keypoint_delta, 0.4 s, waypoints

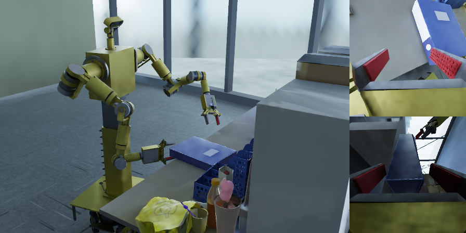R 2 910 1913, 93 0 36, 1 -100 -2, 83. L 247 831 2130, 17 77 -62, -81 -25 -54, 83. Base. Camera 941, 0 34 94, 100 0 0

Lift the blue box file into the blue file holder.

R502501498499489503499512505 L499500499502501501502499503 B500500500
